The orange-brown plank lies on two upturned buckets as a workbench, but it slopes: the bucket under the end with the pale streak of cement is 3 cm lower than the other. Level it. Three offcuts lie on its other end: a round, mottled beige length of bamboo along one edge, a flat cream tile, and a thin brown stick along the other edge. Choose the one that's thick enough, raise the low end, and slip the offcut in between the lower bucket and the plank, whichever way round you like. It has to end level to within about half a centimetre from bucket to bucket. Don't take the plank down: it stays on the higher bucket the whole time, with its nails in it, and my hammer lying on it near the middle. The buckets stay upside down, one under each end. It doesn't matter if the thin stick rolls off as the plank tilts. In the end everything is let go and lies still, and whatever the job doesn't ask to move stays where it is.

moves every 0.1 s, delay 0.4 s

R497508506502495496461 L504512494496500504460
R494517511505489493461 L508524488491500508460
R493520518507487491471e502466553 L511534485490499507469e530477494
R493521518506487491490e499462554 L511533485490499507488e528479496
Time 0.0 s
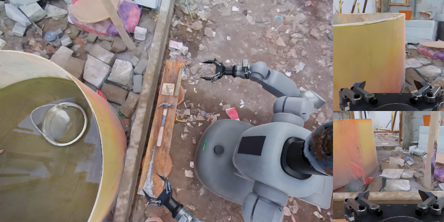C575 R547725370406529520520498598097e697723319 L474719216425524561563500578097e612729138

R493521516506487491500 L511533485489499507500
R493522517506487491500 L510533485490499508500
R493522517506487490500 L510533485490499508500
R493521517507487490500 L511534484490499507500
R493521517507487491500 L511532485490499507500
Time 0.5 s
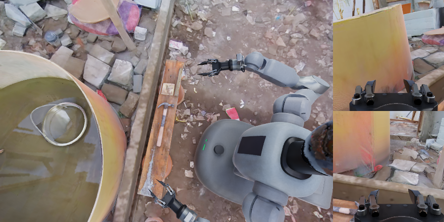C575 R544734375408540502497488599059e695712337 L479732210420523556560524576056e623722138

R493522517506487491500 L510533484490499507500
R493522517506487490500 L510533484490499508500
R493522517506487490500 L510534483490499508500
R494522517506487490500 L511534484490499507500e508494502
R495523517506487490500 L511534484490499507500e505494500
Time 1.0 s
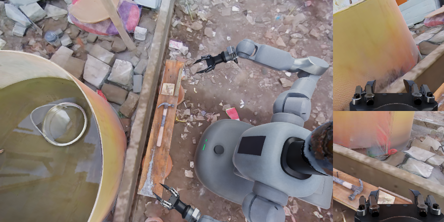C575 R540744383417554486472480594059e685696357 L484746203416520551554548569056e632717141

R495524517507487490500 L511534485490499508500
R495524518508487489500 L511534484490499508500
R496525518508487489500 L510534484490499507500e500502502
R494522518507486490500 L510534484490499508500e496501497
R493521517507486490500 L510535486490500508500
